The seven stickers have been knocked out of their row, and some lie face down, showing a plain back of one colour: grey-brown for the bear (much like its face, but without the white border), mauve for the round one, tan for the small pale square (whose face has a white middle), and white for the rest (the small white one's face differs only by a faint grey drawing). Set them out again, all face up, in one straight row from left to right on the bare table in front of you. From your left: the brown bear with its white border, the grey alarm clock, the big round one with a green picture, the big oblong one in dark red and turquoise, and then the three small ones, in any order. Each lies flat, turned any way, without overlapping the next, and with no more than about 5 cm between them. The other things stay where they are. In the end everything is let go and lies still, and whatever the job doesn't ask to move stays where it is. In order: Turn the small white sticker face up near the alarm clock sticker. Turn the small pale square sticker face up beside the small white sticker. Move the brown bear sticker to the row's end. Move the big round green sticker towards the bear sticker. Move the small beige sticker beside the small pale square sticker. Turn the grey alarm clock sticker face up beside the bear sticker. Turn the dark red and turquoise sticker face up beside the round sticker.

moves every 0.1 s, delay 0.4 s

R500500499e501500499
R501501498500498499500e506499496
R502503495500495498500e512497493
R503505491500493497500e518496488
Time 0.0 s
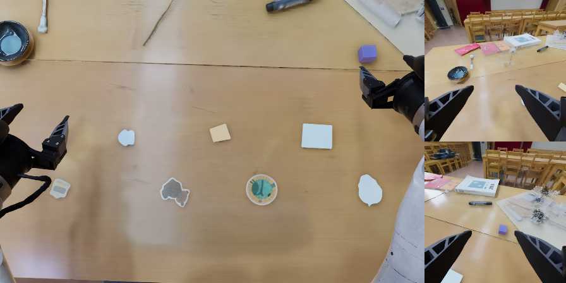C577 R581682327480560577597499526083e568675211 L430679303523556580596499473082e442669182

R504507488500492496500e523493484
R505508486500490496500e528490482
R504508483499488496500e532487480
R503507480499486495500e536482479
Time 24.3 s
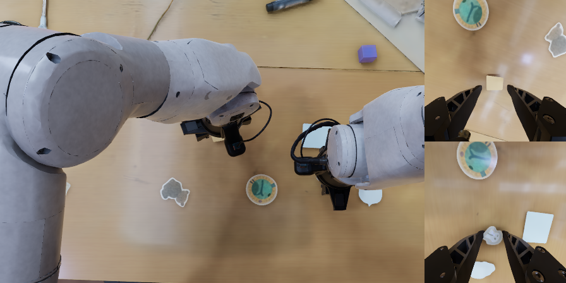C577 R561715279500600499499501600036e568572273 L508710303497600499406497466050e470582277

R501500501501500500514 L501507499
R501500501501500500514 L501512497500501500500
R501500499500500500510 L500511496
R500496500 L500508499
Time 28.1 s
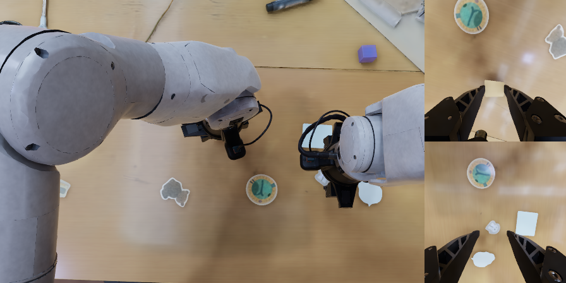C577 R559703279492600499501501600054e572562266 L509708302501600500406501467035e466581277

R492483505499503518500 L502483491500501482490
R492484505499503518500 L502485491500501482490
R492485505499503518500 L503485492500501482490
R491485504499503518500 L502485492500501482490
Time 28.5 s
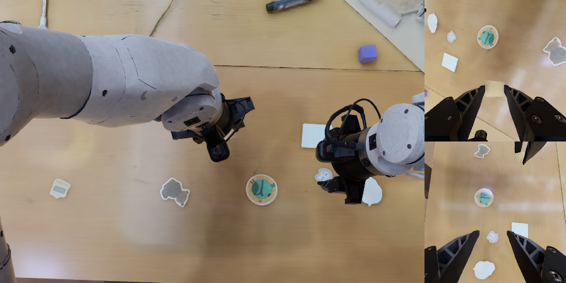C577 R554694280466594499503502600055e583559258 L511698299527596500409526469035e451573275

R491485504498503518500 L502486492500500481490e463512493
R490486504498502518500 L502487491500500481490e465516493
R491487504498502518500 L502487491500501482490
R489487503498502518500 L503486492500501482490
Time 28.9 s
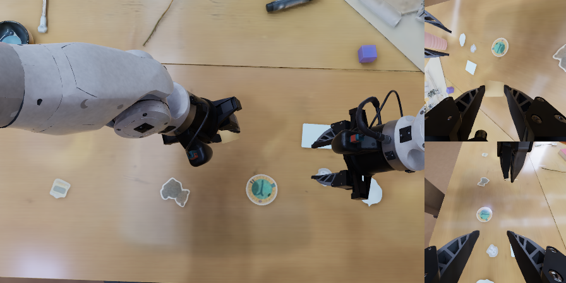C577 R549688282442582499506505600055e594562253 L512691297552585500418550470035e436574272

R489487503498502518500 L503486493500500482490
R488487503497501518500 L502487493500500482490
R488487503497501518500 L502487494501500481490
R488487503498501518500e521532492 L501486495501500481490
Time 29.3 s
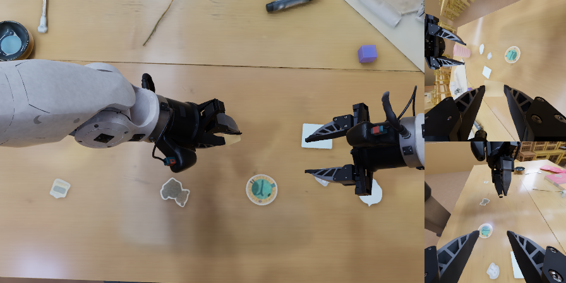C577 R544680283421561500507509599055e604570250 L513684294576565499437572472035e422581269

R488487503498501518500e520535491 L502485495500500482490
R486486504497502519500 L502484496501500482490
R484486504497501519500 L502484495501500481490
R481486502497500518500 L501483495501500482490e502515504
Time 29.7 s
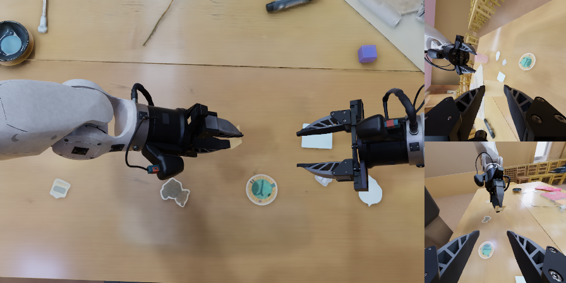C577 R539674284407538499505514599055e610580249 L514678291591542499459587473035e414589267

R478485503497500518500e503530504 L502480496501500482490e507511507
R476488501498500512500e501522503 L502480496501500487490
R476492501499501506500 L500481497500500492490
R483495499 L501485498500500495490e505491503
